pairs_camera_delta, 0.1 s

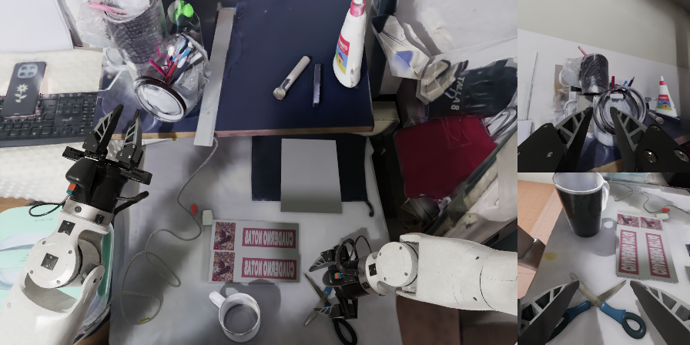R 129 254 991, -58 37 72, -9 -92 39, 82. L -216 -93 754, 33 -93 18, 94 30 -16, 27. Camera 1051, 0 -46 -89

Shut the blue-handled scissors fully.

R: position x=+6 y=+22 z=+10 rotation rx=-4.4 ry=-0.8 rz=+7.8 grip=+1 | L: position x=+0 y=+0 z=+0 rotation rx=+0.1 ry=+0.0 rz=+0.0 grip=+1
